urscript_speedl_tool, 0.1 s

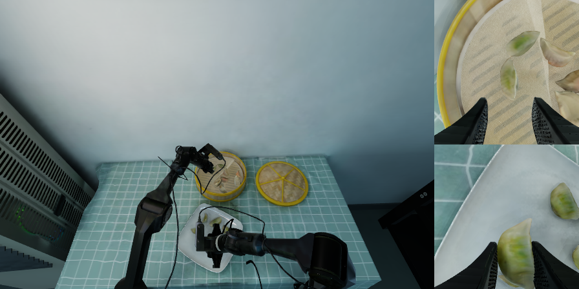R -57 868 239, -41 89 19, 1 -20 98, 27. L -69 849 607, 32 88 36, 67 6 -74, 36. Camera 950, -2 75 66, 100 3 0

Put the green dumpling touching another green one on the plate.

speedl(in_tool([-0.001, 0.000, 0.112, 0.00, 0.00, 0.00]), a=5) # right
rq_move(196) # right
speedl(in_tool([0.004, 0.006, 0.132, 0.13, -0.01, -0.24]), a=5) # left
rq_move(153) # left
